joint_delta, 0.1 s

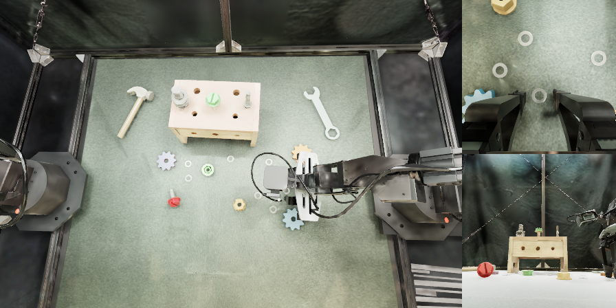R joints -3 -2 53 -2 20 4, 9 -161 12, -1 33 -94, 100 -5 -3, 31. L joints -7 -50 34 3 96 -5, 0 335 260, -1 -20 -98, 100 -1 -1, 49. Camera -58 -45 645, 25 5 -97, 2 -100 -5

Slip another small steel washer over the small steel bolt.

R499502502503498495501 L500500500500500500501
